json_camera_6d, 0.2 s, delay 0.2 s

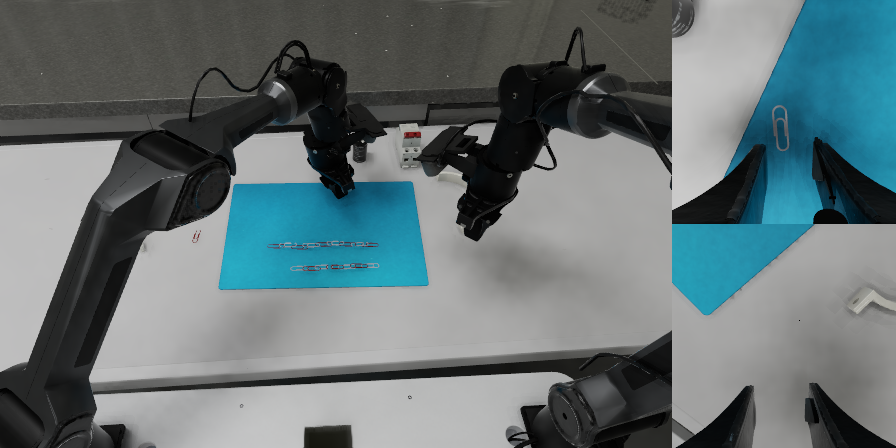R 202 1 648, 1 67 74, 63 -58 52, 26. L 2 -69 802, 19 54 82, 46 69 -56, 27. Camera 596, 0 -64 -76
{"right": {"position": [0.202, 0.001, 0.648], "rotation": [-0.779, -0.463, 0.423, 0.627, -0.583, 0.517], "gripper": 0.026}, "left": {"position": [0.002, -0.069, 0.802], "rotation": [0.869, -0.483, 0.109, 0.455, 0.693, -0.559], "gripper": 0.027}}

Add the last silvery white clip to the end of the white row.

{"right": {"position": [0.202, 0.002, 0.648], "rotation": [-0.779, -0.462, 0.423, 0.627, -0.582, 0.518], "gripper": 0.027}, "left": {"position": [0.009, -0.080, 0.805], "rotation": [0.826, -0.557, 0.083, 0.507, 0.671, -0.541], "gripper": 0.027}}
